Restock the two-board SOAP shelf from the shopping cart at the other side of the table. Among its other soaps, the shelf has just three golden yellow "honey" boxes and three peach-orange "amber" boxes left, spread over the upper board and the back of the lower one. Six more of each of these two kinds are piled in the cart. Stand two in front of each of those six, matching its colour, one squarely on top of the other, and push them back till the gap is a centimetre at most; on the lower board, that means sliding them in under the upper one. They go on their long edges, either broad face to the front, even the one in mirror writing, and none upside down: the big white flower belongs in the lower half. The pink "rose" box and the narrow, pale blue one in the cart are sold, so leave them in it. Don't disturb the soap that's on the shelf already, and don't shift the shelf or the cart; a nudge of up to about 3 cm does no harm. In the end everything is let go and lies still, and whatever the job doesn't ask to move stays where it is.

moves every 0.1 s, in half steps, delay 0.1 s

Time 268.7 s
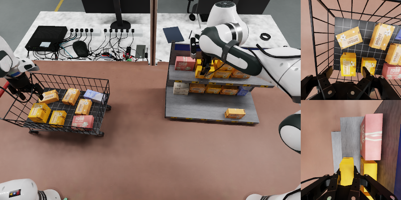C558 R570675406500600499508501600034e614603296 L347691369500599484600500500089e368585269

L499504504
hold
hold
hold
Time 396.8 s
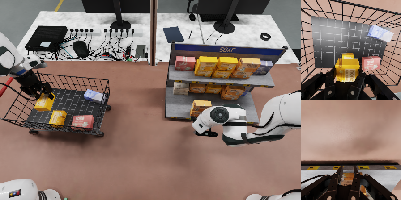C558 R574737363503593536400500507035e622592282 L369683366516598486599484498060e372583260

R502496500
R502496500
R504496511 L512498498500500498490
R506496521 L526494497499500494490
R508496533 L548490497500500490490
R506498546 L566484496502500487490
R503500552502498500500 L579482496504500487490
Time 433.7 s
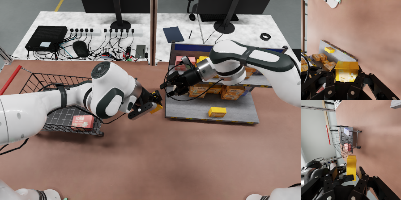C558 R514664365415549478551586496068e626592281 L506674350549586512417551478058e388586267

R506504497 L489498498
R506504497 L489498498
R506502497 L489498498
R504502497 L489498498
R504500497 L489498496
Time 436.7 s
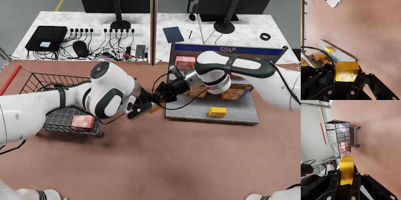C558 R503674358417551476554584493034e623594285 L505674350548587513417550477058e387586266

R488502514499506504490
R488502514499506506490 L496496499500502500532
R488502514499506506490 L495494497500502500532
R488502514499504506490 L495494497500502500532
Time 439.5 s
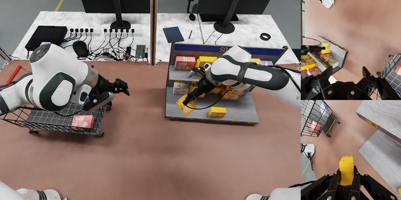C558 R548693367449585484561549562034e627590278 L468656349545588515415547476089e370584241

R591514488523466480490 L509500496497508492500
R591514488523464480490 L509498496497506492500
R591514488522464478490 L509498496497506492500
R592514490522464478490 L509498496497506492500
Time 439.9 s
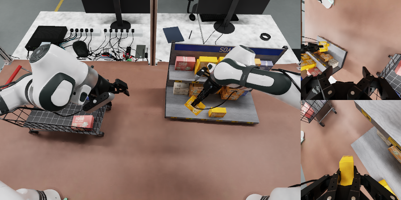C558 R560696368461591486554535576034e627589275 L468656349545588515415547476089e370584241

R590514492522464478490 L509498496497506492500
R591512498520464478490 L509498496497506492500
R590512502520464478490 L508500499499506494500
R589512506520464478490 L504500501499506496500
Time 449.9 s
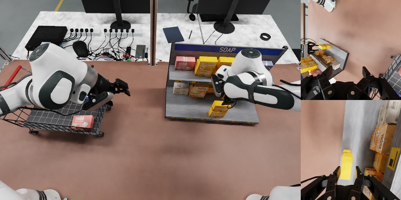C558 R602705378504600503490497599042e629588272 L469656348548587513416550478089e370584242

R500490435502448498500
R501488437504448499500
R501488437506448499500
R503490436506448497500
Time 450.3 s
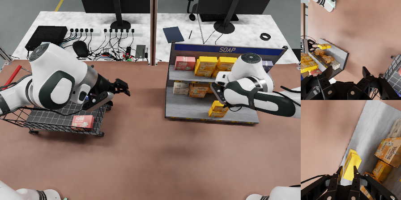C558 R602705372505600504463498593035e627586266 L469656348548587513416550478089e370584242

R505490438506448497500
R505492438506448497500
R506496444506450497500
R509500448506450497500
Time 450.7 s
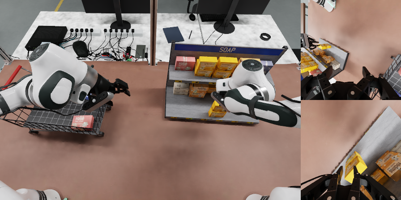C558 R601705367507599508439498579035e626585259 L469656348548587513416550478089e370584242

R510510453507450495500
R511518457507450493500
R510528466508450490500
R513536473510450486500
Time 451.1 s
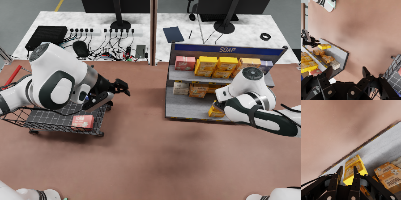C558 R601707363507599512420498560035e625585255 L469656348548587513416550478089e370584242

R517542481513450483500
R516550485513450481500
R512556488511448482500
R510562490509448482500
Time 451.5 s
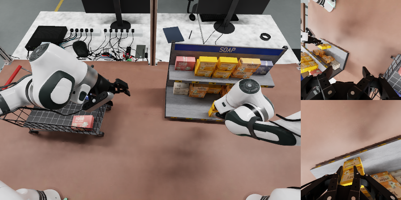C558 R602713362511597521408502538035e624585255 L469656348548587513416550478089e370584242

R511570494509452482500
R511576496507458484500
R507562495504474491500
R503558493504484497500
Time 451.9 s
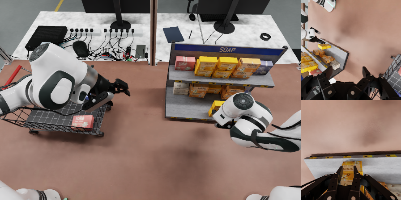C558 R603722362515594530402511514035e625585260 L469656348548587513416550478089e370584242

R501550494504490497500
R501544496504492497500
R500534498
R498528502502498502500
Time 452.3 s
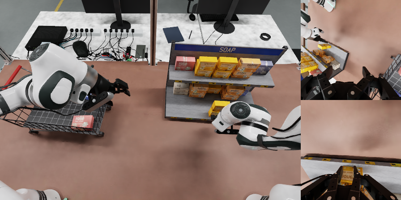C558 R603730361516593534401514508035e628587268 L469656348548587513416550478089e370584242

R498524502
R500524502
R502524500502502500500
R504520501
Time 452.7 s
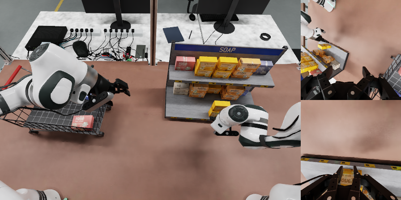C558 R602733362515592536401514506035e630588272 L469656348548587513416550478089e370584242

R506520501
R508520501
R510516500
R510512500
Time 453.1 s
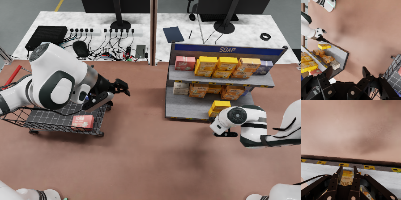C558 R602735362515592536401513506035e631589275 L469656348548587513416550478089e370584242

R510508500
R508504501
R510502500
R510502498
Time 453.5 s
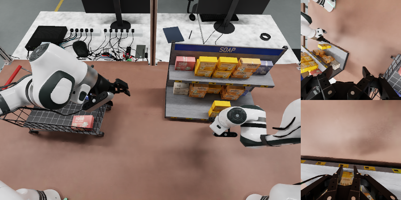C558 R602736362515592536401513506035e631589276 L469656348548587513416550478089e370584242

R510504498
R510504498
R510504498
R510504498
R510504498
R508502499
R504502499
hold
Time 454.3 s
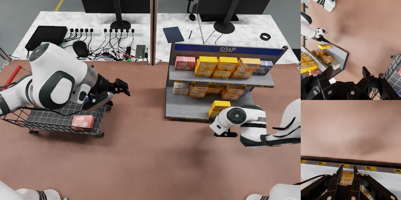C558 R603736362516592536401514507035e631589277 L469656348548587513416550478089e370584242

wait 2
R502500512
R504502524
R504502536
R504504544
R504508544500498500500
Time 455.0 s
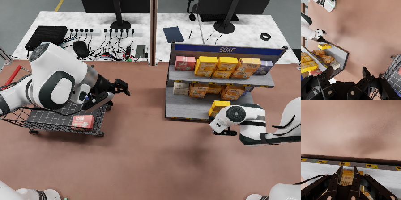C558 R603736365517592536401514509035e632590278 L469656348548587513416550478089e370584242

R504510544
R503510550502496500500
R502508558504496499500
R502504567506496501500
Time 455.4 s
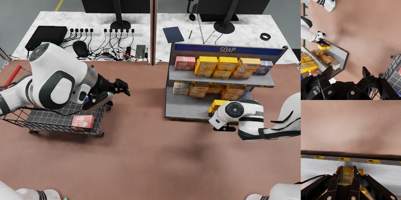C558 R604737371517591537401515508035e634592283 L469656348548587513416550478089e370584242

R499504573506498501500
R497504576506498501500
R495504576506498501500
R495504576508498501500
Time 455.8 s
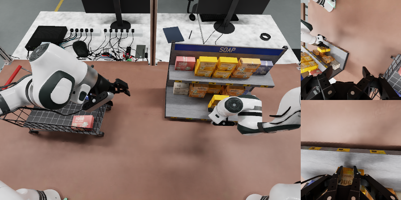C558 R605737381516590540401514508035e637595289 L469656348548587513416550478089e370584242

R494504576508498499500
R493502574508498499500
R491502575508498499500
R492500570506498501500
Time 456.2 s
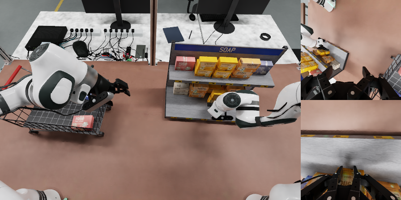C558 R606738391516589544401514508035e639599295 L469656348548587513416550478089e370584242

R494500566506498501500
R494500556
R492498546
R493496538
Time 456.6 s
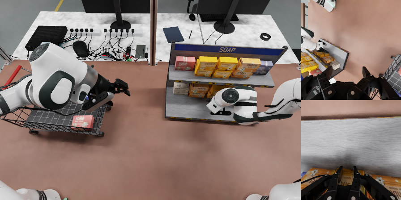C558 R606739400516588546401513509035e640602299 L469656348548587513416550478089e370584242

R500500500500500500500
hold
hold
hold
Re500500500
Re500500500
Re500500500
Re500500500
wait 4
R500496488500500500533
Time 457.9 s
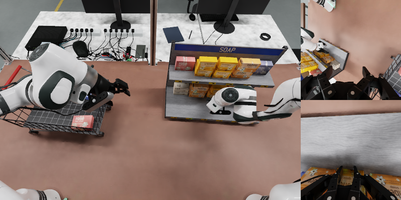C558 R606739400516587546401513510035e640603300 L469656348548587513416550478089e370584242

R498494478500500500533
R497486460500500500531
R496480442502500500518
R495464428506500501505
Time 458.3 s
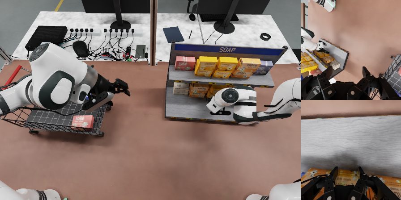C558 R606739399516588546401513509065e640603299 L469656348548587513416550478089e370584242

R495450414510500500500
R499430405516502499521
R503414402524502498521
R505402402530502497520
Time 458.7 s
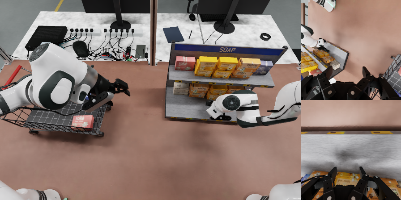C558 R604736391515586550401512510076e638598293 L469656348548587513416550478089e370584242

R508396397531502494506
R508396397533502494500
R508396397533502494500
R508400401533502494500
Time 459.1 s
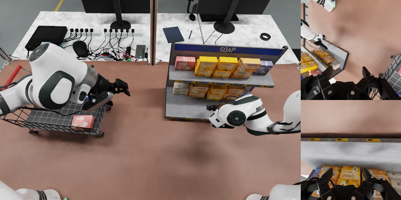C558 R603726381515577562401511511089e632590278 L469656348548587513416550478089e370584242

R511402404533502494500
R513412414530502495500
R515422424528502495500
R515436438522502496500
